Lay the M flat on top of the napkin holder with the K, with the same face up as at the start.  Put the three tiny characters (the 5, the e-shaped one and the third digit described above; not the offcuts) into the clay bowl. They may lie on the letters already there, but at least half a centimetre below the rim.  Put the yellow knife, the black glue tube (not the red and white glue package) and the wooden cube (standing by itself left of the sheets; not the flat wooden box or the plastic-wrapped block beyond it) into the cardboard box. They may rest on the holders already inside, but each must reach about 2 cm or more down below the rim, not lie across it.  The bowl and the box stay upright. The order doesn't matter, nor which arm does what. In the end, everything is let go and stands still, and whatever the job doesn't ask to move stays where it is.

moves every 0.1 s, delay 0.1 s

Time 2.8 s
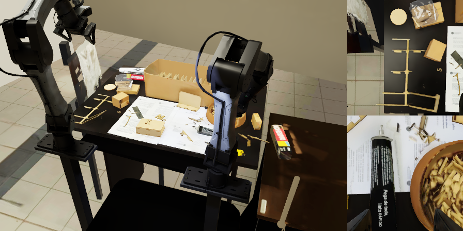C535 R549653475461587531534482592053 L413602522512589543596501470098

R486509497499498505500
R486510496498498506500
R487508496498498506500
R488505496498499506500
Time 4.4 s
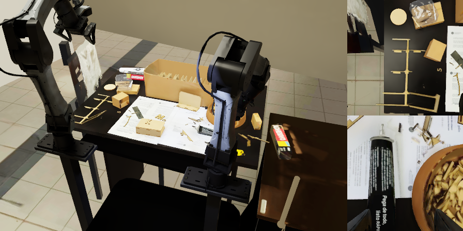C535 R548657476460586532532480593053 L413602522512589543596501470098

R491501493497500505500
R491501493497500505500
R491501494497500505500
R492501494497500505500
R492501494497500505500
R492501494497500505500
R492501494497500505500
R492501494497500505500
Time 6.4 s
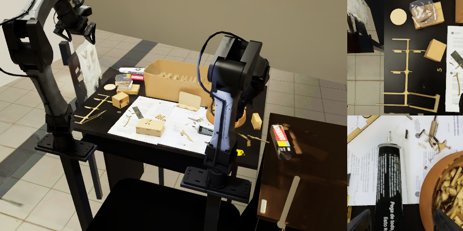C535 R545657474456585530532484593053 L413602522512589543596501470098

hold
hold
R493509501499500498500
R485519503499500496500
R480528504498500493500
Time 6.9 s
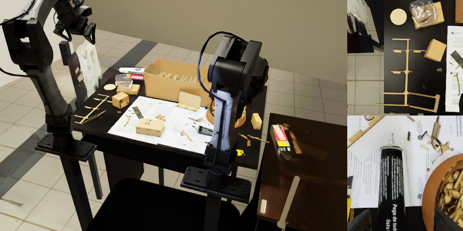C535 R545657474456585529532485593053 L413602522512589543596501470098

R483530508500501490500
R496519512502503489500
R503517514504504490500
R507516515505504491500
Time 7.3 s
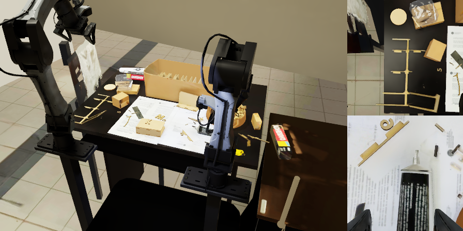C535 R534667472457588522529490595053 L413602522512589543596501470098

R507520511504503493500
R507521509503502494500
R509516509504502495500
R509512510504501495500
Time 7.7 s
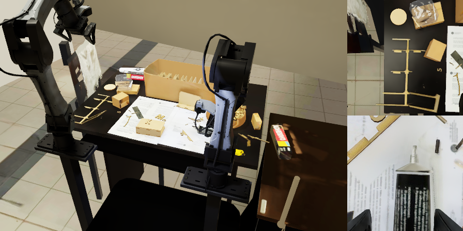C535 R534673473460589523530489595053 L413602522512589543596501470098

R508510510504501495500
R508508509504501495500
R507509506503501496500
R507509506503501496500
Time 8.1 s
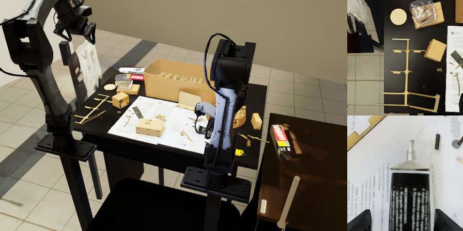C535 R534675474461589524531488594053 L413602522512589543596501470098

R507510506502500496500
R507507506502500496500
R507507504502500496500
R507507504502500496495
R507507504502500496495
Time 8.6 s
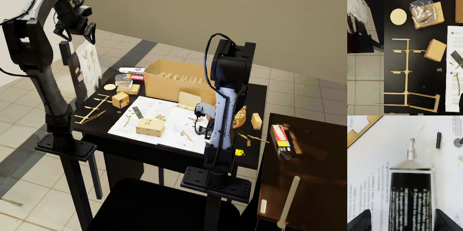C535 R534676474461589525531488594052 L413602522512589543596501470098

R507507504502500496491
R508507505502500495491
R508507505502500495491
R509506505502501495491
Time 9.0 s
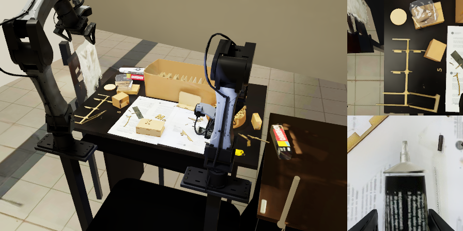C535 R534676474459588524531488594040 L413602522512589543596501470098

R509506505502501494491
R510506505502500494491
R510506505502500494491
R509506505502500494491
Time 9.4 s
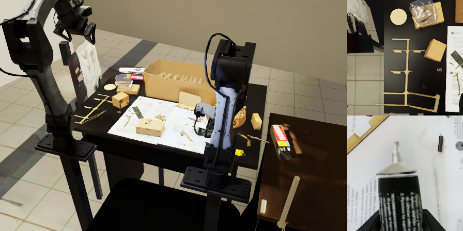C535 R534676474459588524531488594032 L413602522512589543596501470098

R510506505502500494495
R510506505502500494495
R510503505502500494495
R510500505502500494506
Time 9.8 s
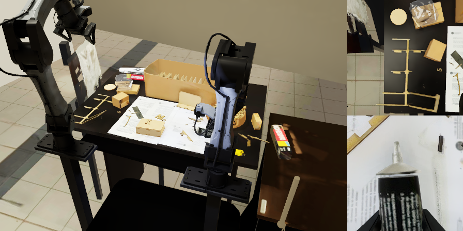C535 R534676474459588524531488594032 L413602522512589543596501470098

R510500505502500494500
R510500505502500494500
R510500506502500494500
R510500506503500494500
R509500506503500494500
R509500505502500494500
R509500505502500495500
R509500505502500495500
R509500505502500495500
R509500505502500495500
R509500505502500495500
R508500505502500495500
R508500505502500495500
R507500504502500495500
R507500504502500495500
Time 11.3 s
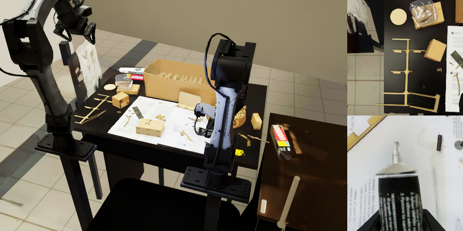C535 R534676474460588525531488594032 L413602522512589543596501470098

R507500504502500495500
R507500504502501496500
R507500504502501496500
R507500504502500496500
R506500504502500496500
R506500504502500496500
R506500503501500496500
R506500503501501496500
R506500503501501496500
R507488503502501496500
R507477503502501496500
R505462507502501496500
R498450509
R493441511502501503500
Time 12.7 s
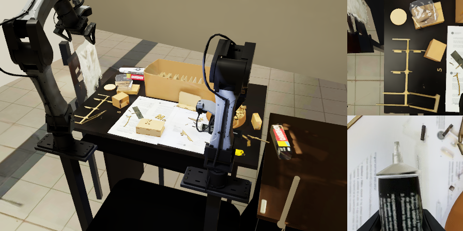C535 R538671477468591528531482594032 L413602522512589543596501470098

R488438509502501504500
R485438508501501505500
R484437509500502505500
R483443519500503505500
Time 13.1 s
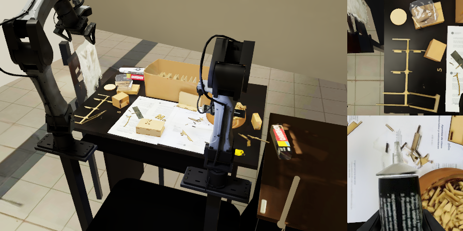C535 R539653484471590533530476592032 L413602522512589543596501470098

R481449528501503505500
R481467534500503506500
R482484537499503506500
R484493537499504506500
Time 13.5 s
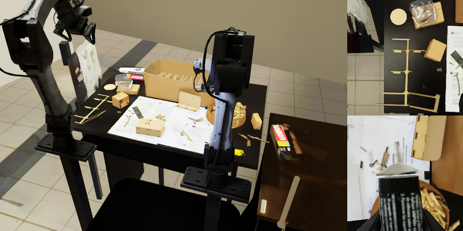C535 R536638495472589537530471591032 L413602522512589543596501470098

R486494527500503505500
R486490532503503505500
R486488538504502504500
R485489547505502504500
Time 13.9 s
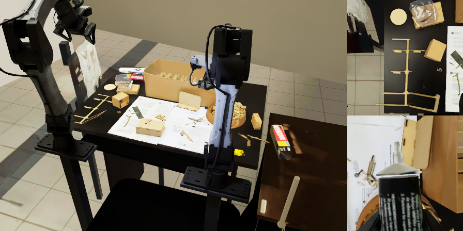C535 R534639504473589536533473591032 L413602522512589543596501470098

R486491538505501504500
R487492537505502505500
R486491539505502504500
R485489548506501504500
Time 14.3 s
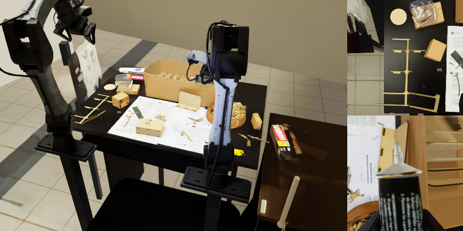C535 R532639516475589538534471590032 L413602522512589543596501470098

R485491538505501504500
R485491536504501505500
R485491537504501505500
R484490545505501504500
